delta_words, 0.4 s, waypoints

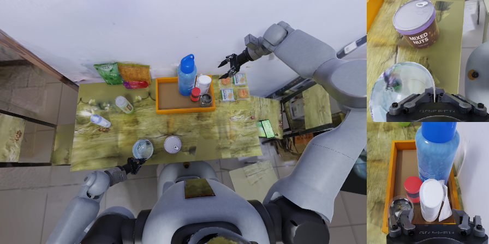R 201 723 471, -58 82 0, -1 0 100, 69. L -213 906 16, 50 79 36, 24 28 -93, 4. Camera 957, 0 97 26, 100 -1 0

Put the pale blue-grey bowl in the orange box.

R right 0 tipaway 0 L right 46 up 56 away 132 ccw 8 close 4
